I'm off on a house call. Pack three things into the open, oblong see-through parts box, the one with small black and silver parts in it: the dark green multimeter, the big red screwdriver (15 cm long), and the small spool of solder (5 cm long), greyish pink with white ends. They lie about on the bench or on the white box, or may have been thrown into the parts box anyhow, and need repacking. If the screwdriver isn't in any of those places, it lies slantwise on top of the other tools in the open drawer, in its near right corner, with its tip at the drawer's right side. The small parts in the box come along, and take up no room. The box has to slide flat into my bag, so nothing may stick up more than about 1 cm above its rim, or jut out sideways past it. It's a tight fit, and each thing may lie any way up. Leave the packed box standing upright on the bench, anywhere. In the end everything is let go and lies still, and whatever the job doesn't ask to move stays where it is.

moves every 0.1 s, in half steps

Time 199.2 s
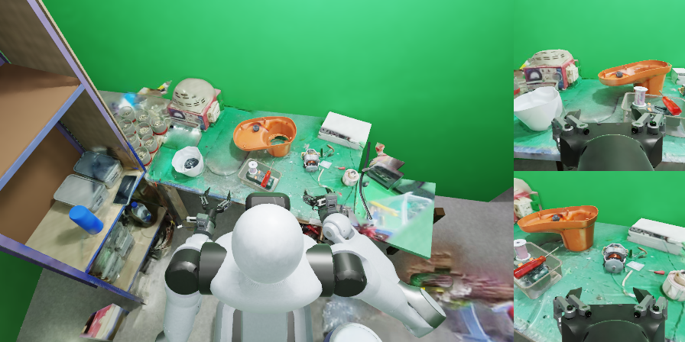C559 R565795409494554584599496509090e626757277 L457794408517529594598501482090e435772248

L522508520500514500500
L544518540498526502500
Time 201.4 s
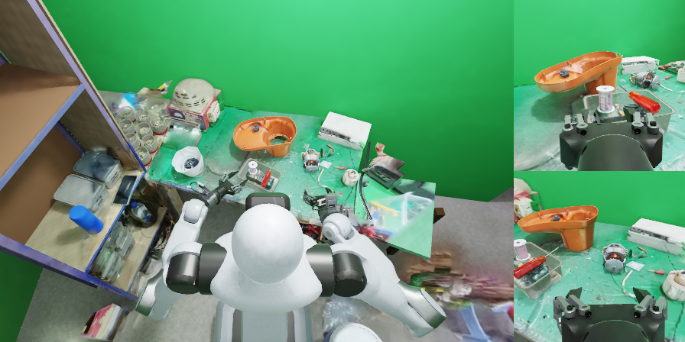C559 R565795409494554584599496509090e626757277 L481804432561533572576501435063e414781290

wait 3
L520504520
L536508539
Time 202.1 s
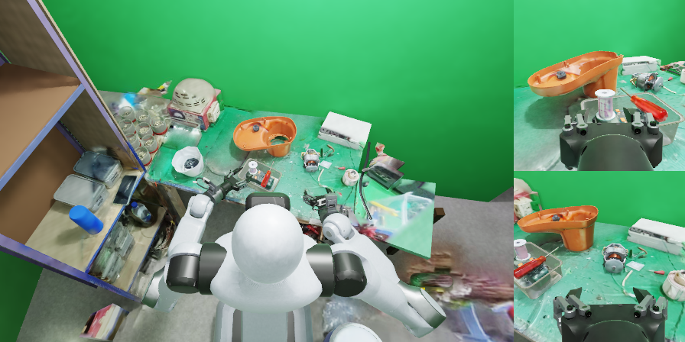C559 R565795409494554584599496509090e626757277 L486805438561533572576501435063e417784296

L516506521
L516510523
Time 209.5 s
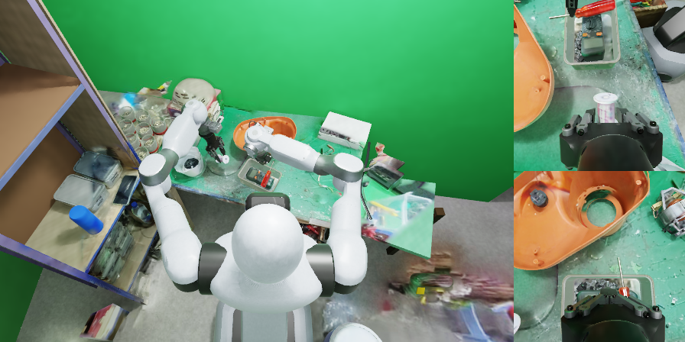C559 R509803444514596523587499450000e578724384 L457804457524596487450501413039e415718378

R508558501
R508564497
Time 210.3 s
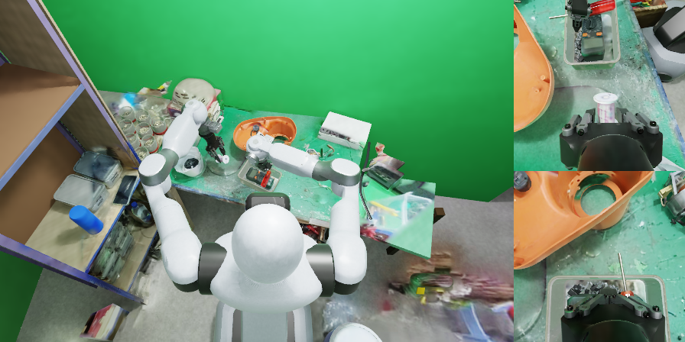C559 R510817443515596523586499450000e578730382 L457804457524596487450501413039e415718378

R486502481
R486502481
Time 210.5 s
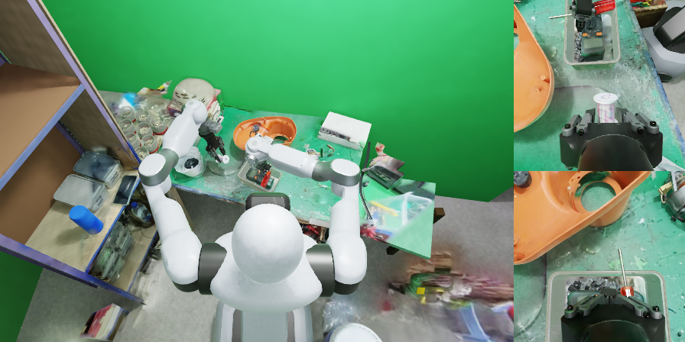C559 R509817441515596523586499450000e578730382 L457804457524596487450501413039e415718378

R486502481
R486502479
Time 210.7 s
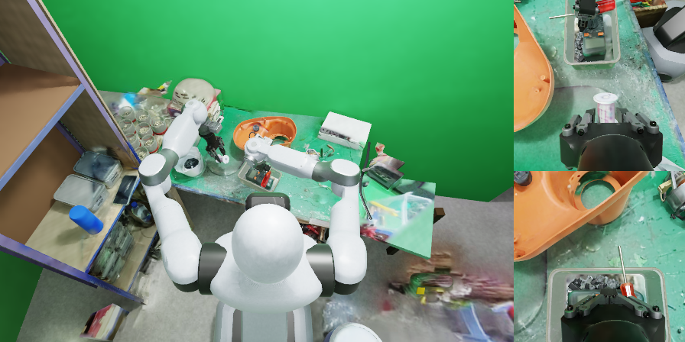C559 R508817440515596523586499450000e578731382 L457804457524596487450501413039e415718378

R484502477
R489478489
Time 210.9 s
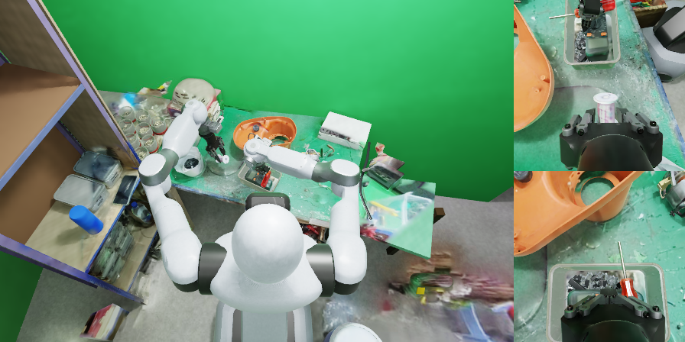C559 R507817438515596523586499450000e578730382 L457804457524596487450501413039e415718378

R496456496
R495426492504498500500
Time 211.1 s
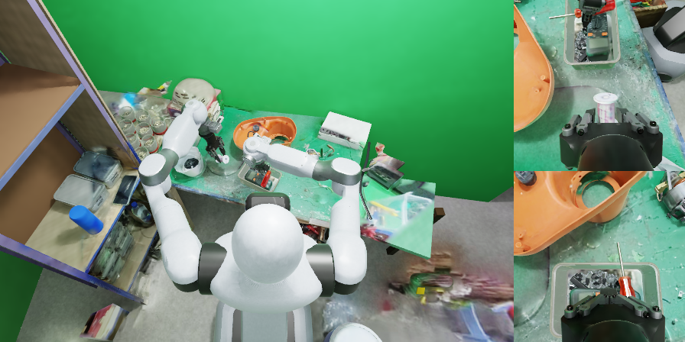C559 R508811438515596523586498450000e578728383 L457804457524596487450501413039e415718378

R494412478508496497500
R495434464514488495540
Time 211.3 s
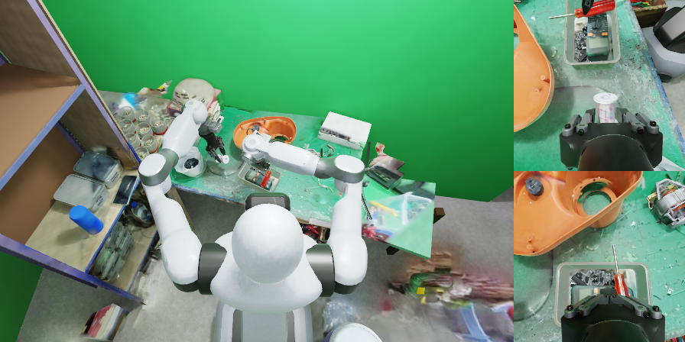C559 R508803436516595527587499451004e580725383 L457804457524596487450501413039e415718378

R500464460516486495540
R506486459513488493534
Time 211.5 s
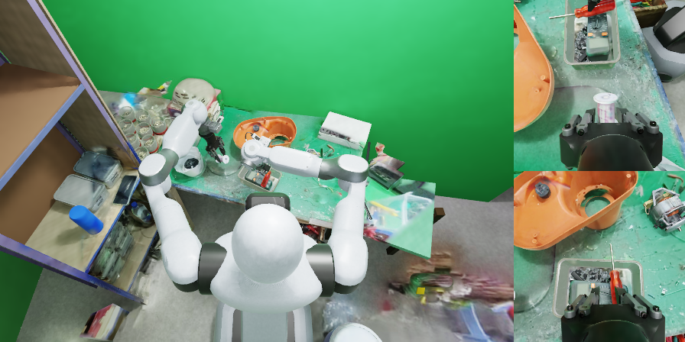C559 R508800432518593533589499455032e583722383 L457804457524596487450501413039e415718378

R502490474510492497515e512462503
R502492480508492497505e509454505
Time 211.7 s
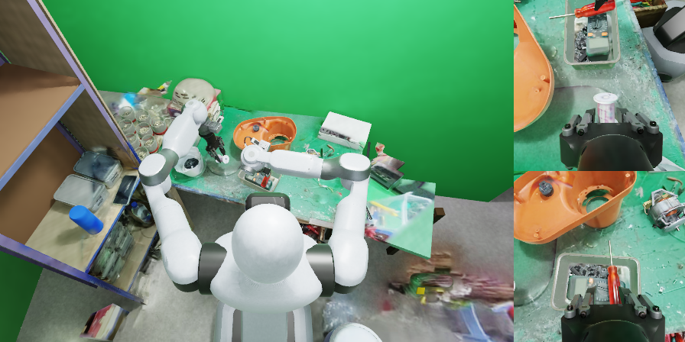C559 R509800430518592536590500457041e584719383 L457804457524596487450501413039e415718378

R509488485510494495500
R502492480508494495500
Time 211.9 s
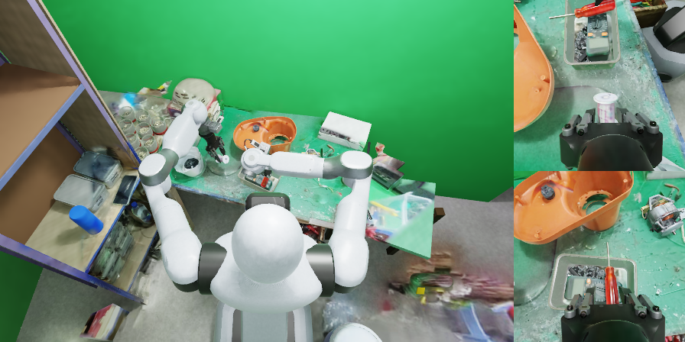C559 R510798428519590539591499458042e585717383 L457804457524596487450501413039e415718378

R502494482506494497500
R502494484506494497500e502466502
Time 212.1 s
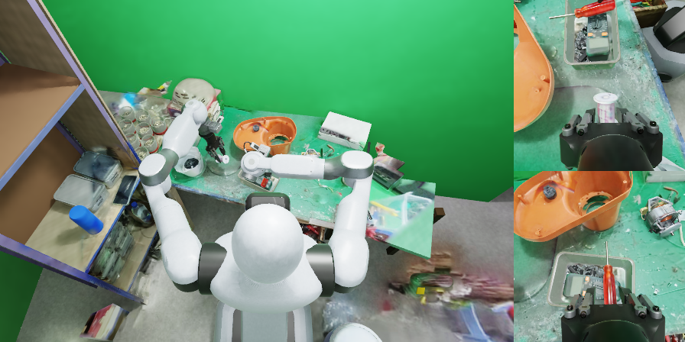C559 R510798427519589541592499460042e585715383 L457804457524596487450501413039e415718378

R503494486506494497500e500458504
R503492488508494497500
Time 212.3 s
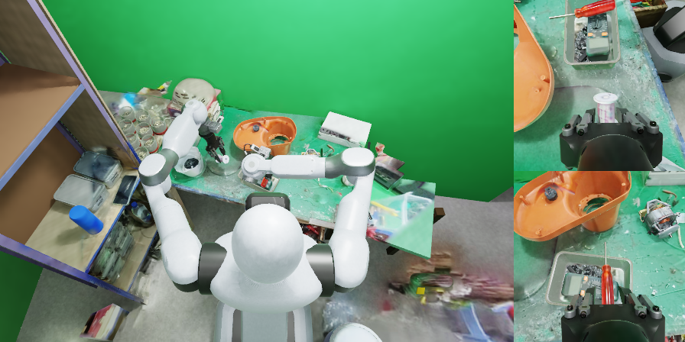C559 R511797426519588543592499461042e585711384 L457804457524596487450501413039e415718378

R499496486504496498500
R499500490
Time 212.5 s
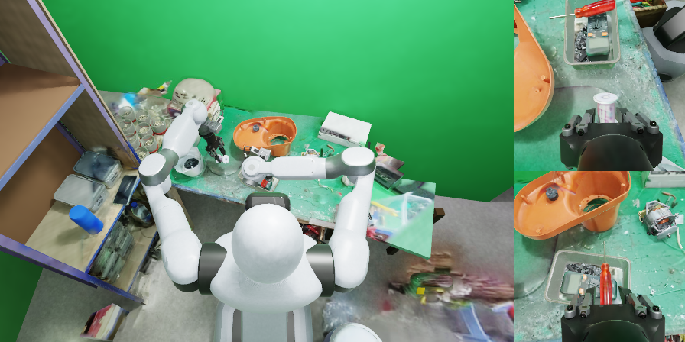C559 R511797425519588544593499462042e586710384 L457804457524596487450501413039e415718378

R498500496e496488502
R496500496e496488502
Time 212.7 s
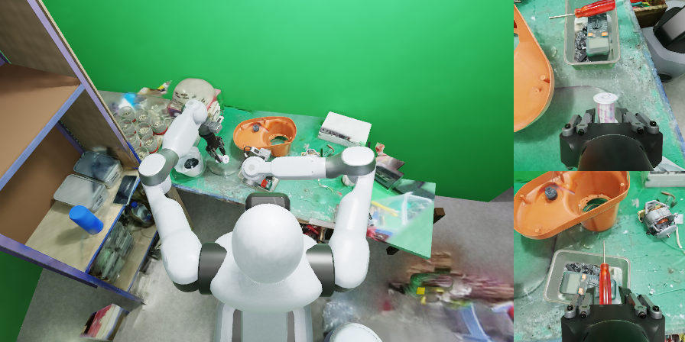C559 R511797425519588544592499462042e585710384 L457804457524596487450501413039e415718378

R494498499
R494500499
